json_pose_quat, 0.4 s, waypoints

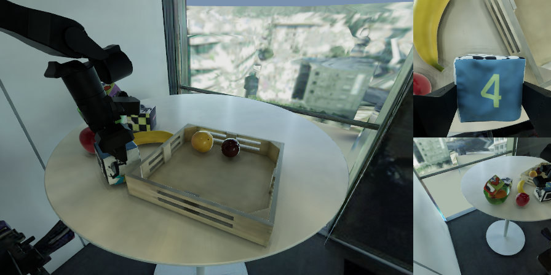R 355 27 67, 17 -7 -98, -31 -95 1, 70. Camera 155 -357 322, 73 48 -49, 56 -83 2
{"arm": {"position": [0.355, 0.027, 0.067], "rotation": [0.020, 0.984, -0.155, 0.088], "gripper": 0.070}}

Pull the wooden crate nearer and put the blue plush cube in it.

{"arm": {"position": [0.356, 0.033, 0.134], "rotation": [0.022, 0.983, -0.160, 0.088], "gripper": 0.062}}
